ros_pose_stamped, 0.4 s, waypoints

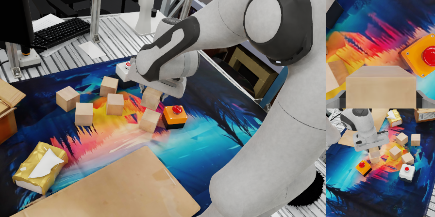R 471 -67 141, -2 1 -100, -78 -62 1, 58. Camera -73 446 789, 50 -54 -68, -55 -80 23
pose: {position: {x: 0.4706, y: -0.0672, z: 0.1410}, orientation: {x: -0.900, y: 0.435, z: 0.010, w: 0.001}}
gripper: {position: 0.0583}

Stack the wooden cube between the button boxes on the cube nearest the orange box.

pose: {position: {x: 0.4493, y: -0.0635, z: 0.1247}, orientation: {x: -0.904, y: 0.427, z: 0.003, w: 0.002}}
gripper: {position: 0.0506}
